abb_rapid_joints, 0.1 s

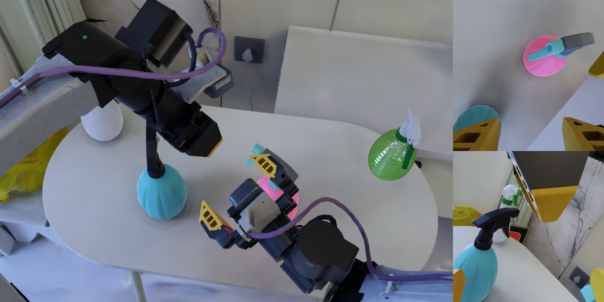R joints 63 77 18 60 20 -23, 219 -9 209, 73 68 2, 62 -68 38, 92. L joints -36 96 97 -66 20 5, 282 40 244, 13 -51 -85, -72 -63 27, 43. Camera -107 -22 819, 53 3 -85, 6 -100 0
T_ROB_R: MoveAbsJ [62.8,76.6,18.2,59.7,19.9,-22.5], vmax, fine, tool0;
T_ROB_R: g_MoveTo 91.6;
T_ROB_L: MoveAbsJ [-35.5,95.7,96.6,-65.9,19.7,5.0], vmax, fine, tool0;
T_ROB_L: g_MoveTo 43.4;

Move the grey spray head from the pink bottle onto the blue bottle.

T_ROB_R: MoveAbsJ [43.1,66.9,10.0,61.2,-14.4,-24.5], vmax, fine, tool0;
T_ROB_R: g_MoveTo 93.0;
T_ROB_L: MoveAbsJ [-34.0,101.8,102.1,-62.7,31.6,26.4], vmax, fine, tool0;
T_ROB_L: g_MoveTo 44.5;
